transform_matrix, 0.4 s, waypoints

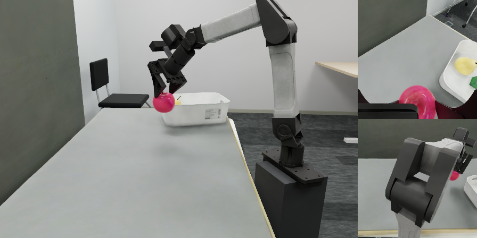R 370 274 160, 63 36 -69, 48 -87 -2, 67. Camera -662 550 393, 91 -29 -29, -31 -95 0
matrix: 0.609 0.484 0.628 0.370 0.321 -0.875 0.364 0.274 0.726 -0.020 -0.688 0.160; gripper: 0.067

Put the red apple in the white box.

matrix: 0.699 0.045 0.714 0.470 0.032 -0.999 0.032 0.140 0.714 0.001 -0.700 0.209; gripper: 0.057
